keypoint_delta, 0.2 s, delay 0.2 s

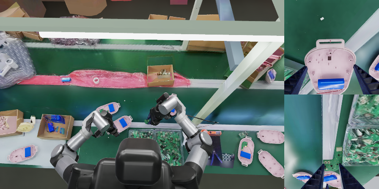R 36 1229 376, -34 94 -5, 7 -3 -100, 30. L -202 1271 341, 14 99 9, -56 0 83, 93. Camera 1337, -1 90 43, 100 1 0

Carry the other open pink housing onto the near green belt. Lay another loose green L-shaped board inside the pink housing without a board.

R414499537482492478491494502 L588502558544500494470500484
